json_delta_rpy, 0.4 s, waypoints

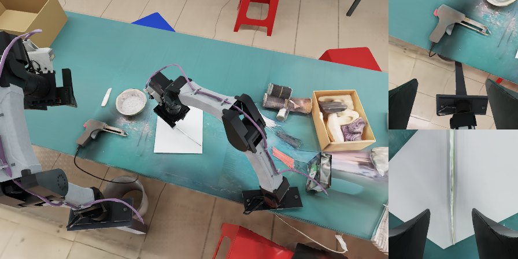R 325 25 65, 19 20 -96, 72 -69 -1, 54. L 274 361 312, 46 2 -89, 3 -100 0, 87. Camera -145 -23 902, 46 -2 -89, -7 -100 -1

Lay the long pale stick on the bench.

{"right": {"position": {"x": 3.4, "y": 5.8, "z": 2.2}, "rotation": {"roll": 0.6, "pitch": -0.8, "yaw": -0.7}}}
